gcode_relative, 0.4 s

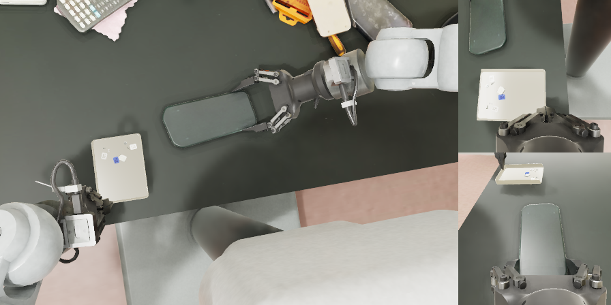R 272 -23 11, -9 70 -71, 99 13 0, 79. L 134 248 32, 8 -35 -93, -100 1 -9, 2. Camera 172 188 859, 2 -20 -98, -15 -97 20

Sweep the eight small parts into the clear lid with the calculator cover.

T1 G91 G1 X0.0 Y0.0 Z0.0 A0.0 B0.0 C0.0 S37.5
T2 G91 G1 X10.0 Y0.3 Z-11.2 A0.0 B4.1 C0.0 S0.0
